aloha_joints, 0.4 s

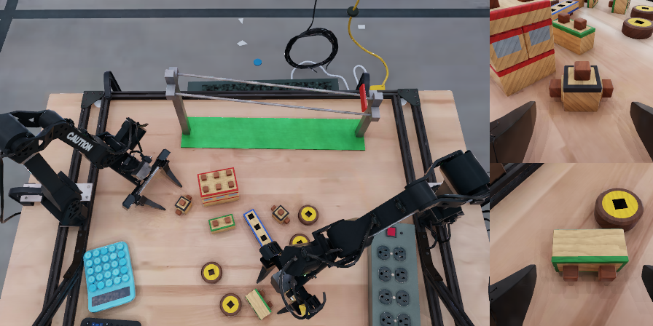R joints 22 108 54 8 -9 -8, -201 -44 47, -40 58 -70, 83 56 -1, 78. L joints 50 95 15 11 66 67, 48 213 30, -48 -79 -38, -86 51 1, 70. Camera -304 2 1023, 41 1 -91, 0 -100 -1
[0.874, 1.663, 0.265, 0.195, 1.151, 1.165, 0.88, 0.385, 1.881, 0.949, 0.136, -0.153, -0.136, 0.98]

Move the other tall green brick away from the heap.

[0.874, 1.663, 0.265, 0.195, 1.151, 1.165, 0.88, 0.404, 2.051, 1.056, 0.200, -0.140, -0.117, 0.99]
